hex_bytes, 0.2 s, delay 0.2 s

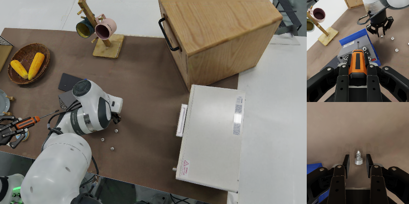R -353 897 281, -1 100 -1, 57 0 -82, 31. L -610 645 198, 62 53 57, 45 36 -82, 25. Camera 924, -17 92 35, 98 18 0

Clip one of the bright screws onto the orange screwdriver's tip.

7FA7FB838800800800A61800800800800800800FFF
